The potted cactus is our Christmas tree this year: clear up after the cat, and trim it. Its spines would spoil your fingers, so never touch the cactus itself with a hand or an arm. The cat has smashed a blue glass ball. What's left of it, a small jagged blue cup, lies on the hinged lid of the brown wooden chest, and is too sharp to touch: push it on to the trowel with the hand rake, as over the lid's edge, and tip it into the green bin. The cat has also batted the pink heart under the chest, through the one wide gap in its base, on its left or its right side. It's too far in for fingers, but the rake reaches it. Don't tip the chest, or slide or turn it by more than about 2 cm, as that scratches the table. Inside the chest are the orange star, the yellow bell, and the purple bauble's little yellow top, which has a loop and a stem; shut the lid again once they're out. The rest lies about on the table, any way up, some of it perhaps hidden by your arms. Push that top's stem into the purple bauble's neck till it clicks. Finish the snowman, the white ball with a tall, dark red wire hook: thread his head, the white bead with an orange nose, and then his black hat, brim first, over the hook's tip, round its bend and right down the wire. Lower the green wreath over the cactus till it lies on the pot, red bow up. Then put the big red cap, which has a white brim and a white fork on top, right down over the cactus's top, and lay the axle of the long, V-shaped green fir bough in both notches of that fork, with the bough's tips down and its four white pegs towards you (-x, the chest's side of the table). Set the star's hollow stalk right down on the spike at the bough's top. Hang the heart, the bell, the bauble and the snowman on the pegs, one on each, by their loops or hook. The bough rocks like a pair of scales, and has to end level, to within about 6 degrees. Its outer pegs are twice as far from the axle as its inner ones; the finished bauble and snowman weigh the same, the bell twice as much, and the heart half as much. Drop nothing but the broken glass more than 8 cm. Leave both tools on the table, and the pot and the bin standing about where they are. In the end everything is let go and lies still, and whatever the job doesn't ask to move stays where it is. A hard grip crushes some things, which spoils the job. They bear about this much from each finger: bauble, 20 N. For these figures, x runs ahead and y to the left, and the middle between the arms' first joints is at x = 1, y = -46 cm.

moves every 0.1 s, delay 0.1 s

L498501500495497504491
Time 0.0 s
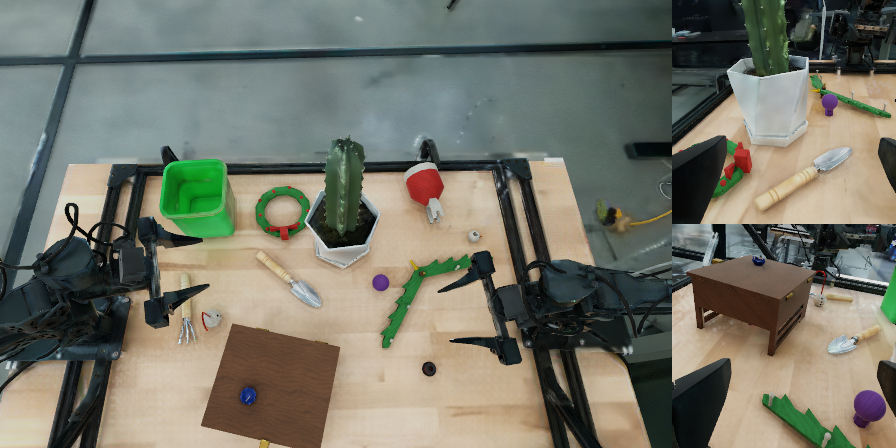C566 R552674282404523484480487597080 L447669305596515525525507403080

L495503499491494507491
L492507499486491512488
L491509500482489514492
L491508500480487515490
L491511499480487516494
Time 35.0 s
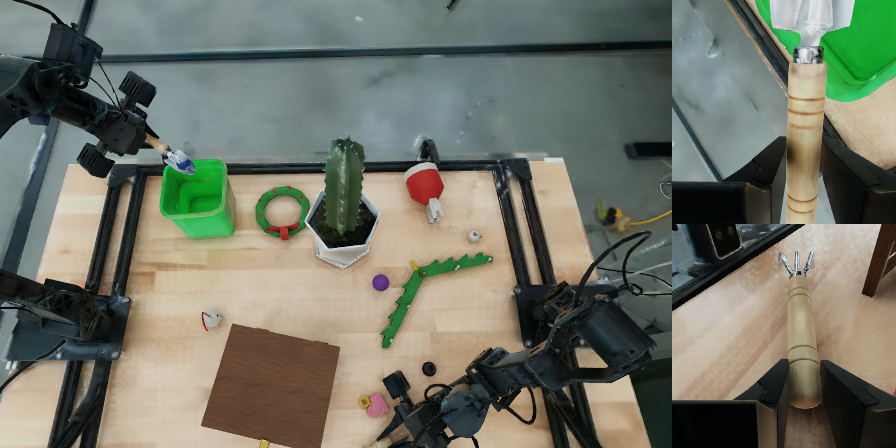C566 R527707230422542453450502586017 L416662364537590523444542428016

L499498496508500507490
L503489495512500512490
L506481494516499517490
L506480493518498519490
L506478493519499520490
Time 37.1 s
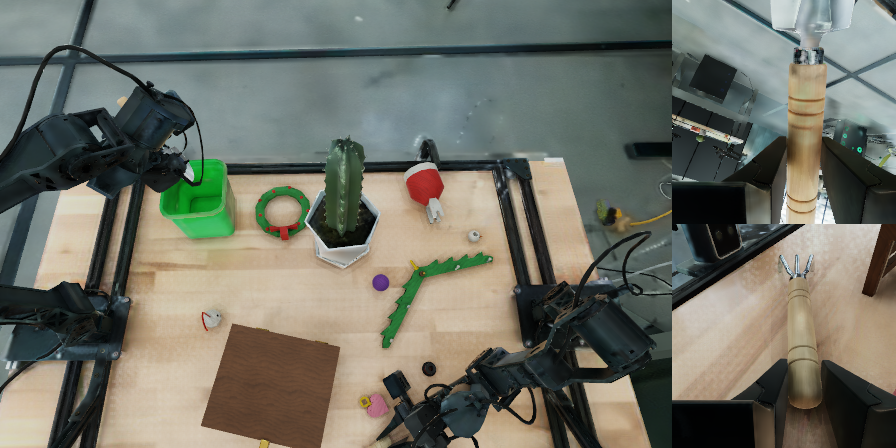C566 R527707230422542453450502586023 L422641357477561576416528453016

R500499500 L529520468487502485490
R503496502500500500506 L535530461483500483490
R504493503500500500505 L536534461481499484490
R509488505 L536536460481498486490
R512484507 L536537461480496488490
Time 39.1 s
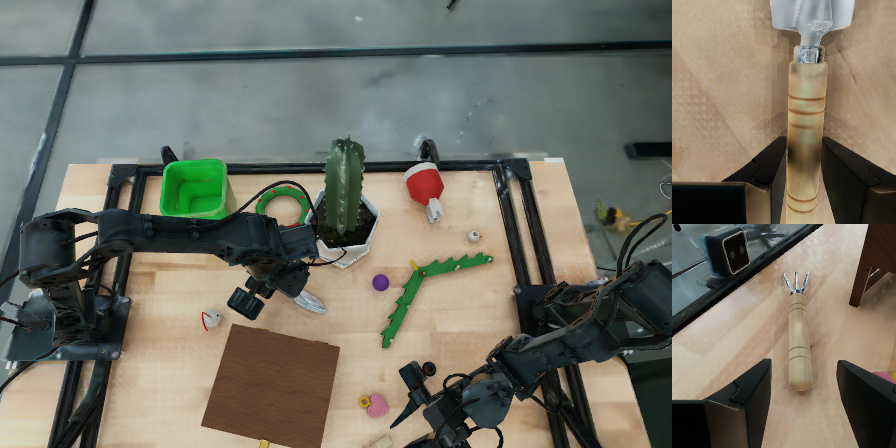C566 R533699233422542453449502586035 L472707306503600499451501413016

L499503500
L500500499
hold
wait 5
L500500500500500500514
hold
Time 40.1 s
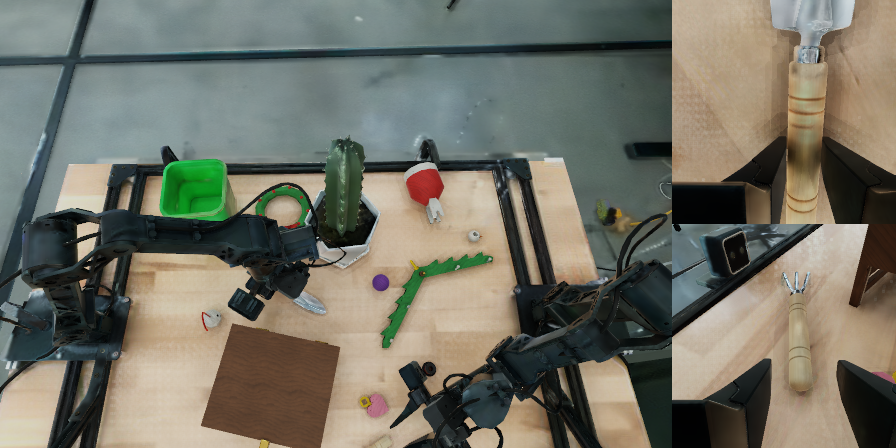C566 R533699233422542453449502586035 L472708306503600499451501413017

L500499500500500500517
L500499500500500500508
L500492500500500500505
L500485501
L500473500
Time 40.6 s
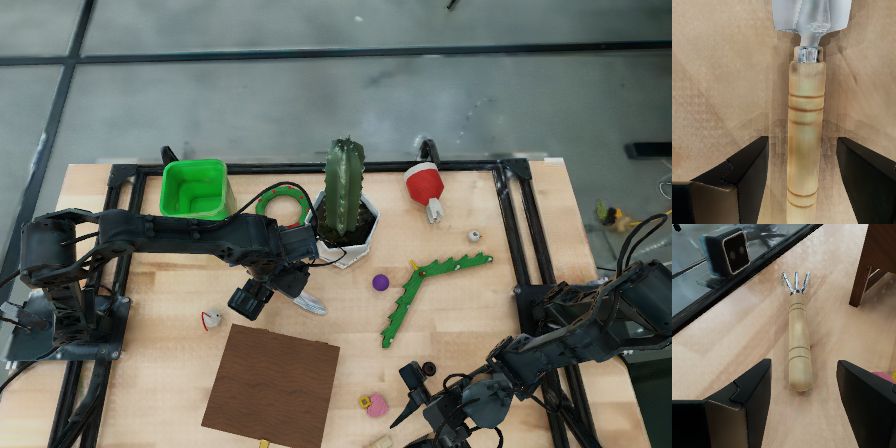C566 R533699233422542453449502586035 L472706306503600499451501413035

L499466500
L496466509500495500500
L493470518500490500500
L492475534500480500500
L492477544500473500500
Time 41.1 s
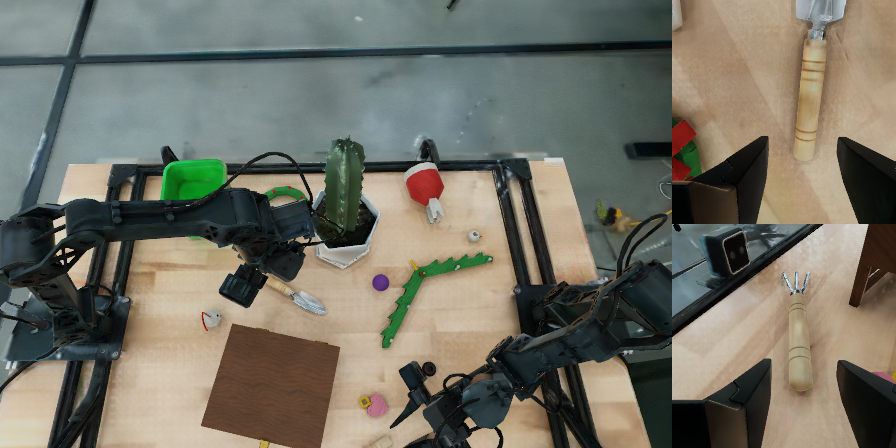C566 R533699233422542453449502586035 L470691311503600499460500408035

L493482550500470500500
L494487549500470501500
L496492549500470501505
L497495549500469500505
L498500549500470500505
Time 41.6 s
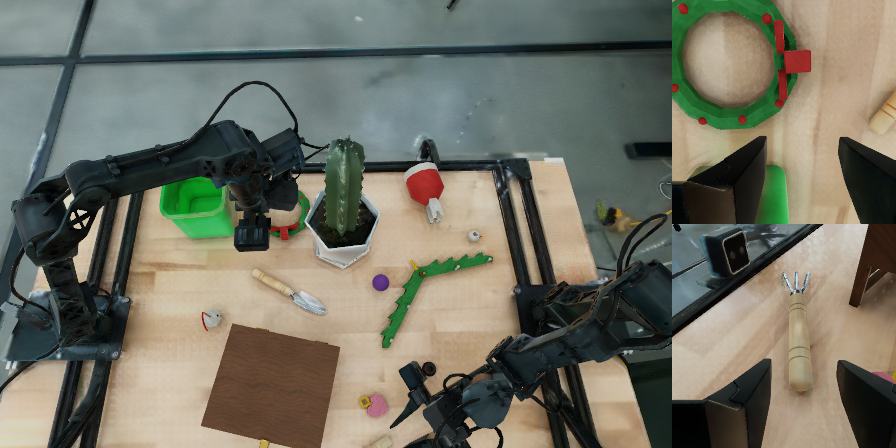C566 R533699233422542453449502586035 L467684335502600500510500401038

L499504549500470500500
L502511545500472500500
L502517541499474500500
L503521527499482501500
L504521515500489500500
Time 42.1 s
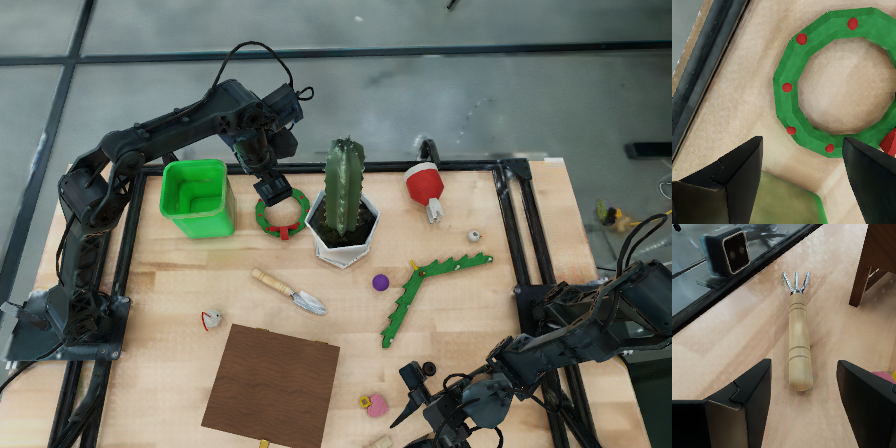C566 R533699233422542453449502586035 L466690357501600501555500417041

L503513506500496500500
L501505502
hold
hold
hold
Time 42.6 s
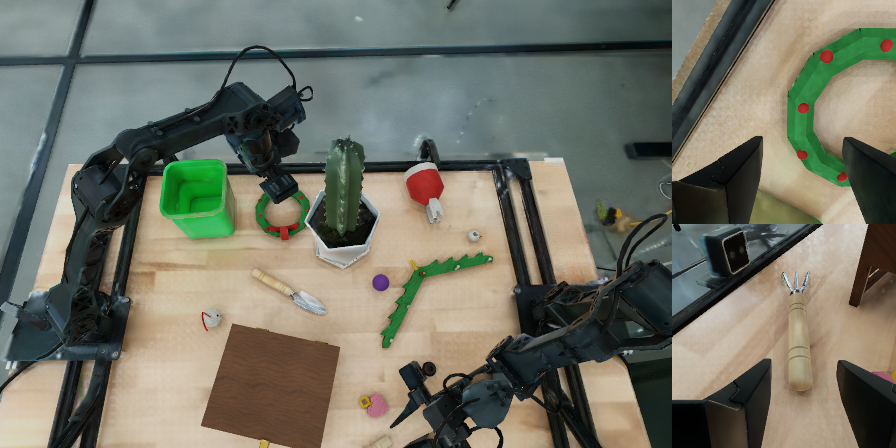C566 R533699234422542453449502586035 L467694359501600501560500420041

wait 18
L500509500
L501519499
L501526498
L501526498
L501521499
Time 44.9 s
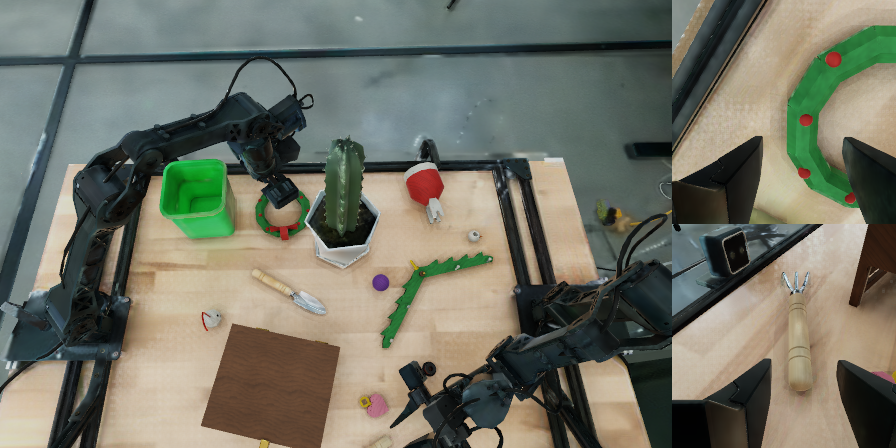C566 R533699234422542453449502586035 L467701359501600501560500420041

L500518499
L500513500
L500510500
L499506500
L500503499
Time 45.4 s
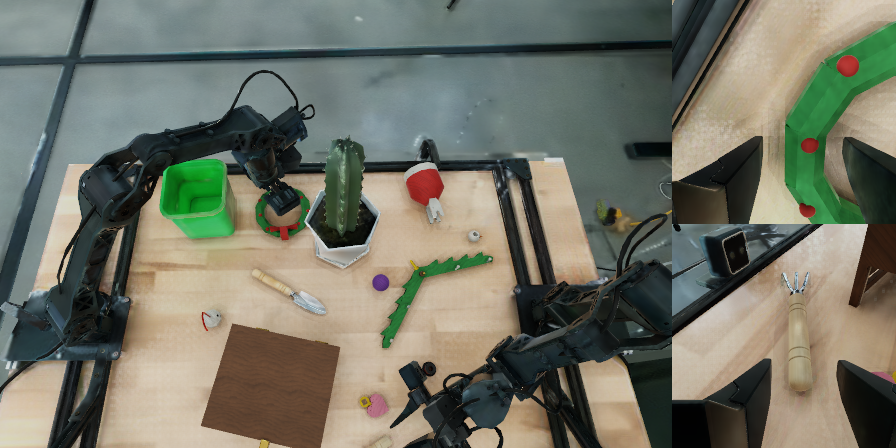C566 R533699234422542453449502586035 L467708359501600501560500420041

L500500500500500500467
L500500500500500500467
L500500500500500500478
L500500499500500500490
L501500499499500500490
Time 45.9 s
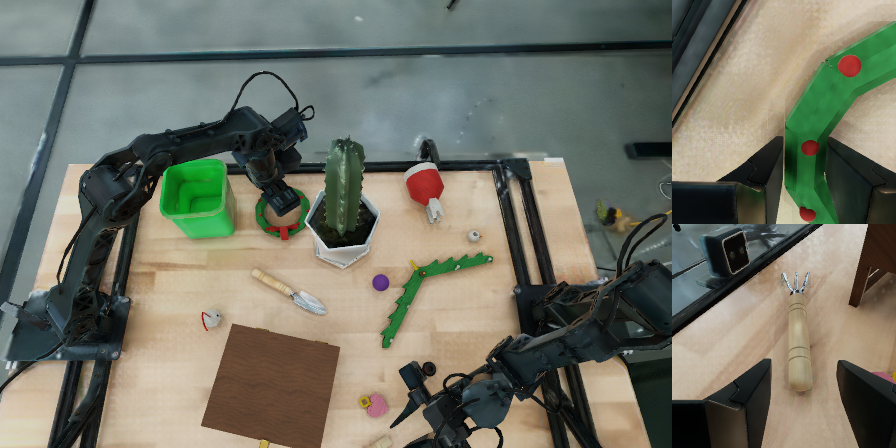C566 R533699234422542453449502586035 L467709359501600501560500420019

L500499500500500500490
L500494500
L500487500
L500480500
L500476500
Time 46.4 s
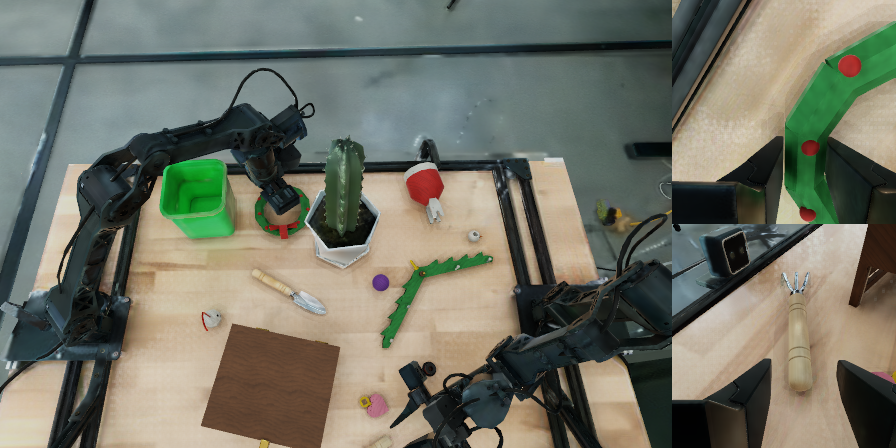C566 R533699234422542453449502586035 L467706359501600501560500420019

L500479500
L500482500
L500490500
L500497500
hold
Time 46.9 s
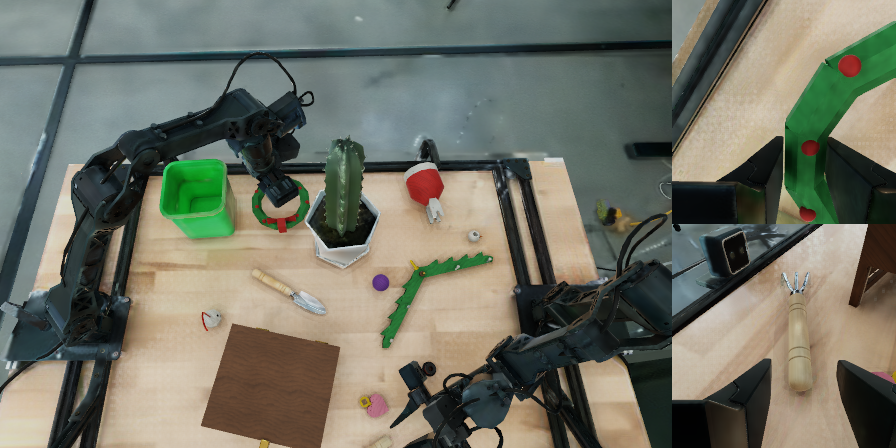C566 R533699234422542453449502586035 L467697359501600501560500420019

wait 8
L497486500
L495474499501499499490
L491459496504495495490
L487453492506491492490
R498492508505504500500 L487458486509487488490
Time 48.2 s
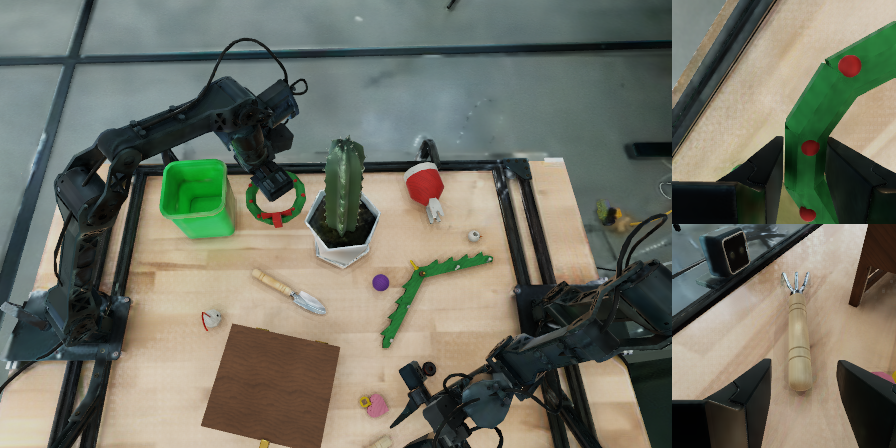C566 R533699234422542453449502586035 L464686357504600504563500423019

R497487516510508499500 L489466481511485485490
R494479526515513500500 L492477473511485485490
R494473532519516501500 L494482466511486486490
R494471535521518500500 L502489459511487485490
R494471536522518500500 L509495456511486483490
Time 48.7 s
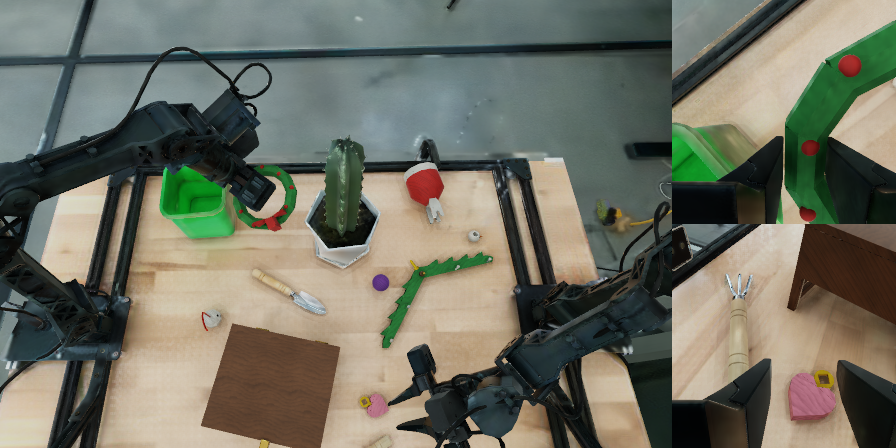C566 R531690245416549479466481592035 L460672344523594527580497440019

R494471536521518500500 L519501455510484482490
R494471537521518500500 L524504457509483481490
R494471538521518500500 L528506459509482480490
R495472538522518500500 L530506460508481480490
R495473538522518500500 L530506462508481480490
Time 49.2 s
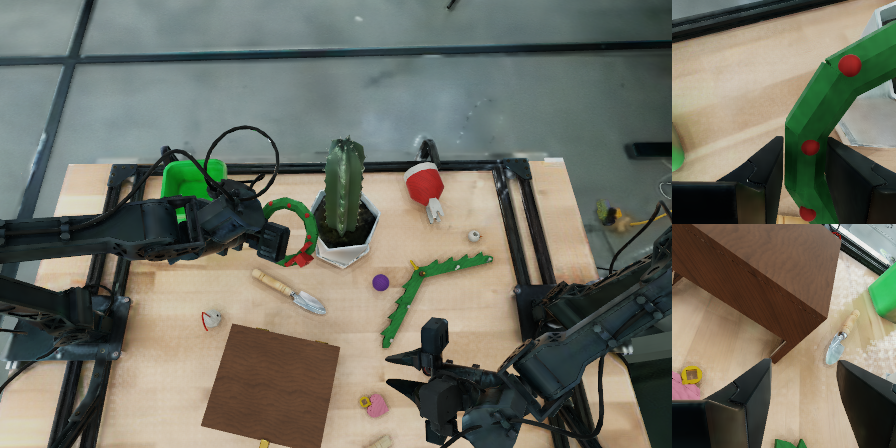C566 R527676263416548524494446584035 L472673323538577552591481463019

R494473538522518500500 L530507462507481480490
R494477536520516500500 L528507467506483481490
R493479534518515500500 L526506471504485482490
R493486527513511500500 L522507482502489487490
R493491522510507500500 L519508488500493491490
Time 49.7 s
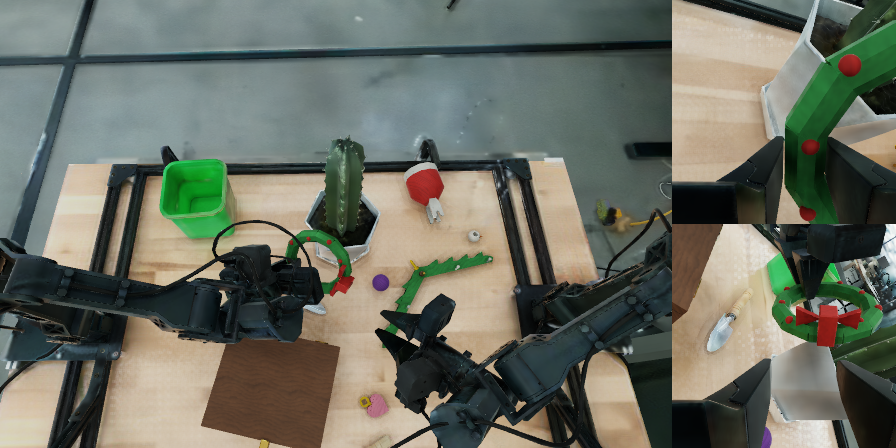C566 R523665281427532560515421559035 L487677307540557572588455487019

R496497511505503500500 L510505495500497497490
R498499503 L504501499
hold
hold
hold
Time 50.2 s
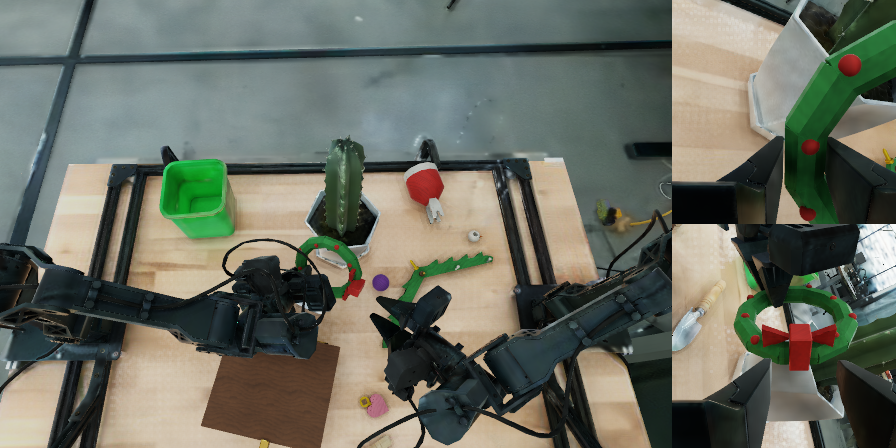C566 R521664285429527565518417553035 L491679305539555574587452490019

hold
R493504508
R487507518500499500500
R483509520
R483507518
R487505513
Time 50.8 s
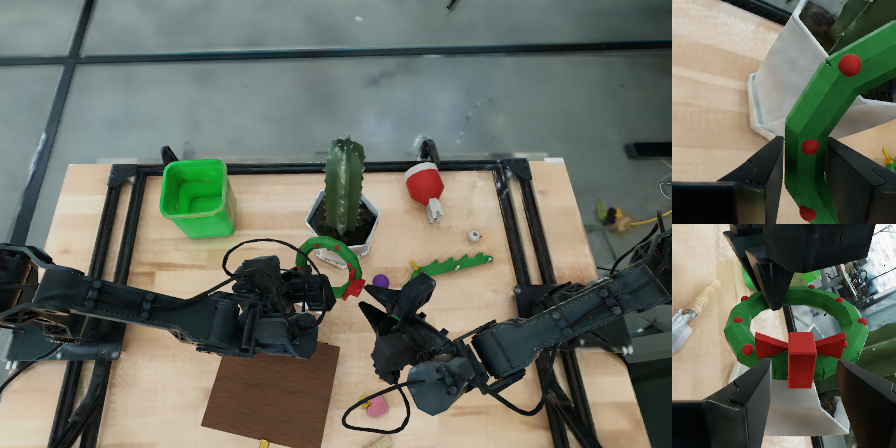C566 R516666291429527565517417554035 L491679305539555574587451490019

R490504510
R495502505
R498501501
R500500500500499500471
R499500500500499500471
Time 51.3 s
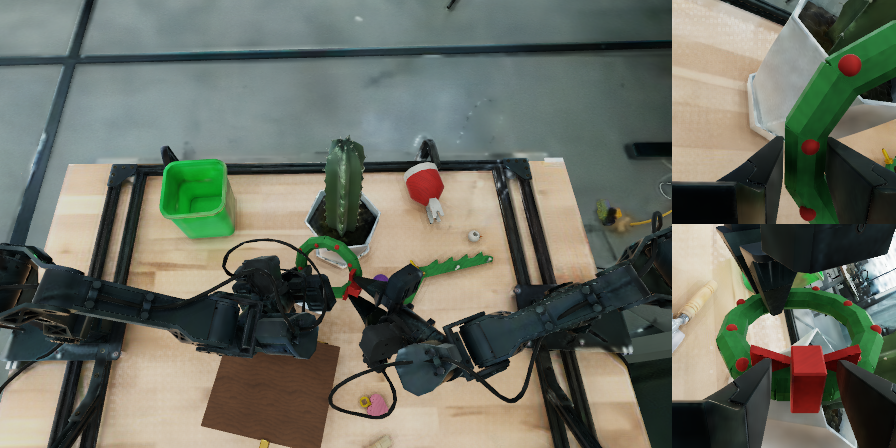C566 R513668294429528565517418554030 L491679305539555574587451490019

R499500500500500500482
R500501500500500500491
R500500500500500500491
R500500500500500500491
hold
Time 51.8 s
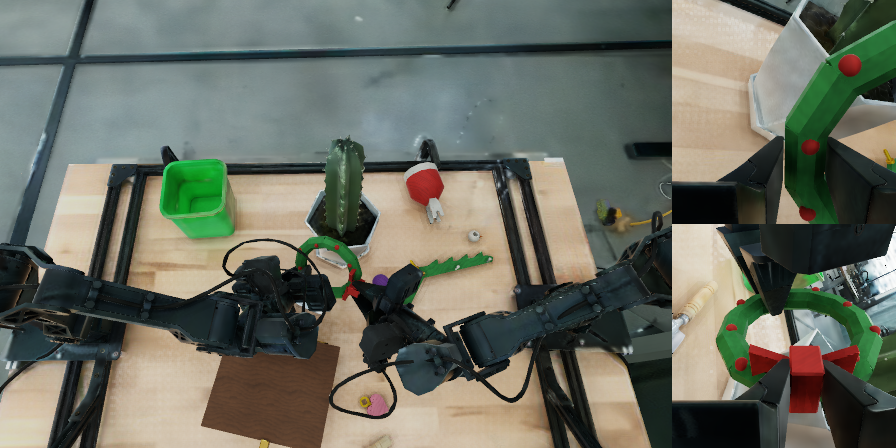C566 R513668294429527565517417554016 L491679305539555574587452490019

hold
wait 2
L500500499500500499514
L499500499500500500505
L499498499500500500517
L499497498500500500511
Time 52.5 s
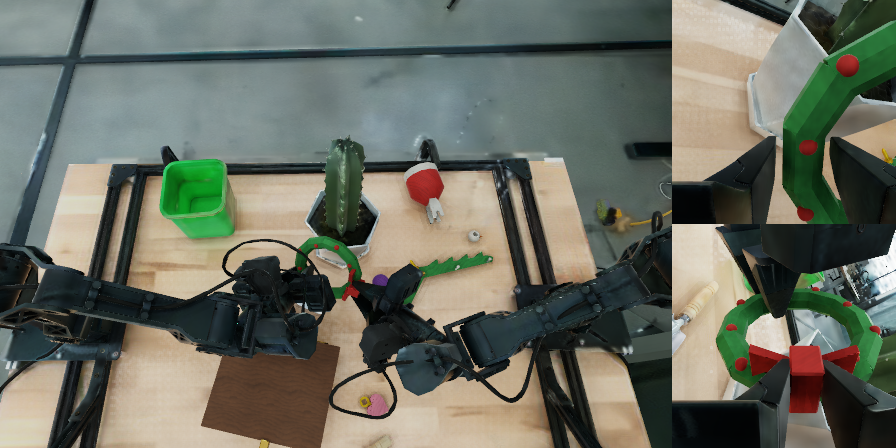C566 R513668294429528564517418554016 L491679305539555574587451490028

L493492489500500500509
L488487480
R500488493499501502490 L484481474
R501476486497502503490 L482481473498500500500
R500457485493505507490 L477486479491501502506
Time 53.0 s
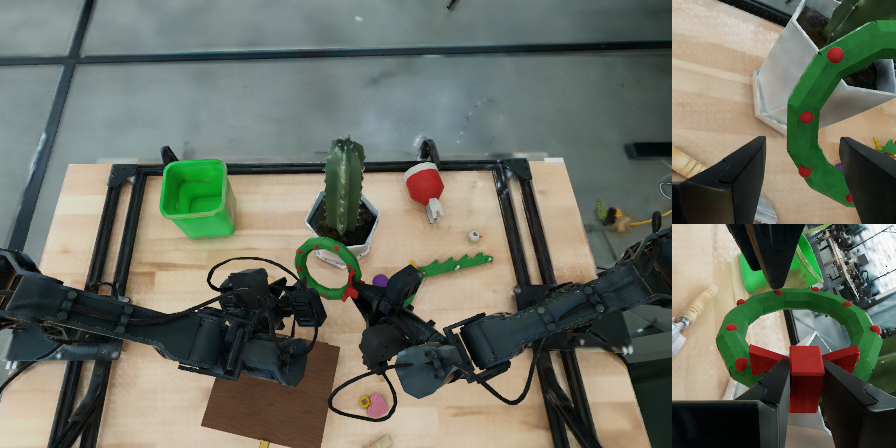C566 R512665292429527565518418555016 L486673297539555574587452490038

R500445490491508510490 L473492485485501504506
R500438498489511513490 L468500493478501506507
R501436504488512515490 L465505496473501507500
R501437510486512516490 L465509500470501507505
R501439513486512516490 L466513502471501508500
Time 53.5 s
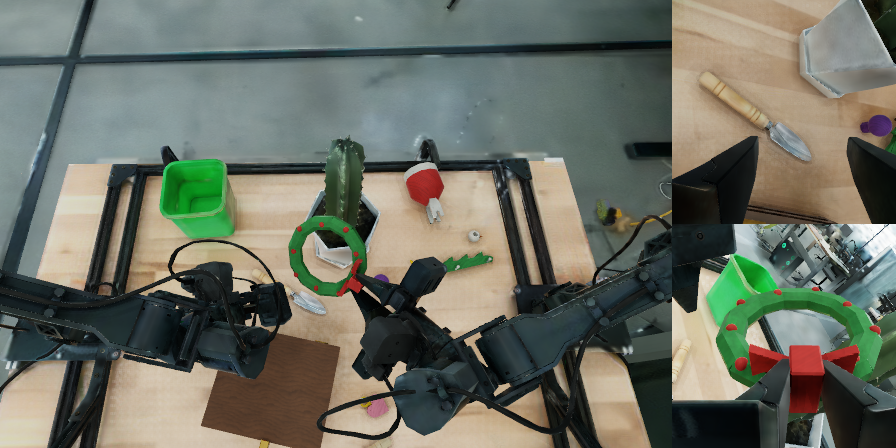C566 R512637289434526570542435564016 L471670291535579550590456506046

R502441519485513516490 L467515503471501508505
R503442522485513517490 L469515504471501508500
R505447528484514518490 L469518503470501508505
R505451532484514519490 L469519503470502507500
R507464535485513518490 L470522502470502507500
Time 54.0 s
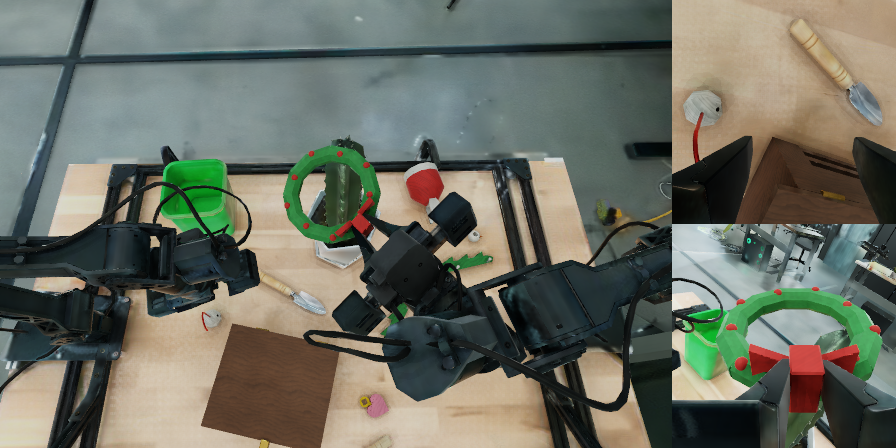C566 R512608300444529577572470563016 L456677293525597503594475524053

R508475535486512516490 L471523502470501507500
R507494532489509511490 L474527501472501507500
R507507529492507509490 L477531499474501507500
R505517520496504505490 L486530494483501505500
R504521514498502502490 L492526491490500503500
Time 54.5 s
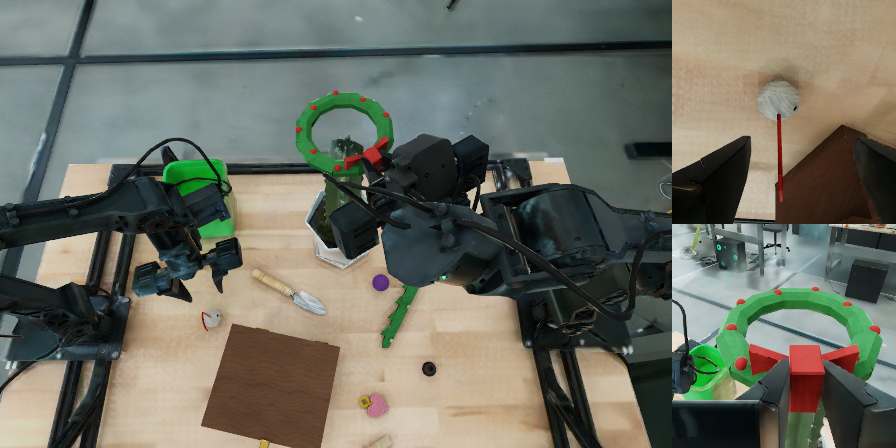C566 R514602317451534580585499552016 L443690293517589458595496530054

R503513506 L497514493496500501500
R501505502 L499505498
hold
hold
hold
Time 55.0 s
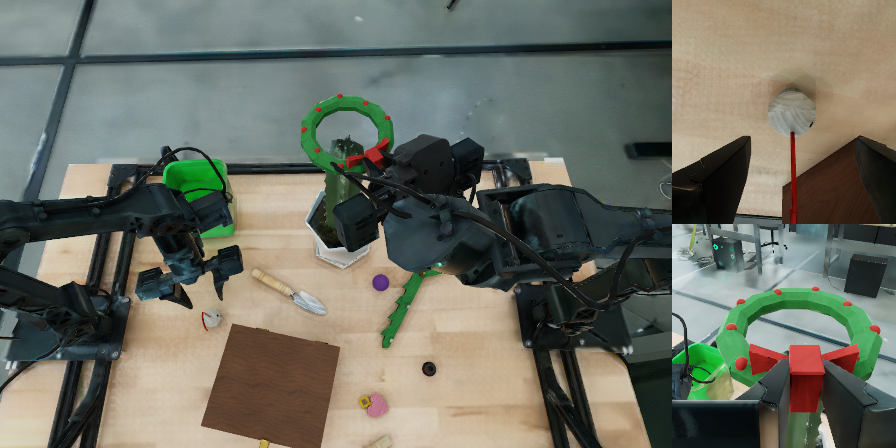C566 R515606319451534580586501551016 L442695292516587453595499530054

R499507500 L499508495499500501500
R499514500 L499517490
R500519501 L500522488
R500520500 L501522489
R500524500 L501518491
R500526500 L501516492
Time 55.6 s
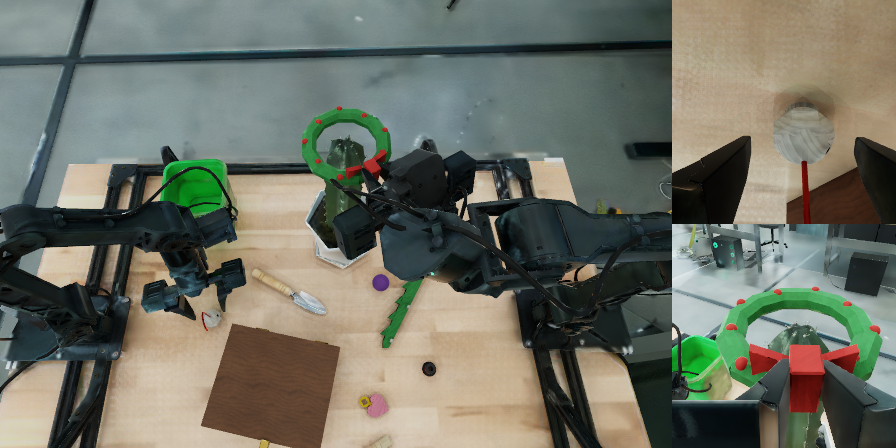C566 R515614319451534580586501551016 L442703287515587452595500530054

R499533500 L502512494
R500537500 L501509496
R500540500 L500505498
R500541499 L500502499
R500541500 L500501499500500501467
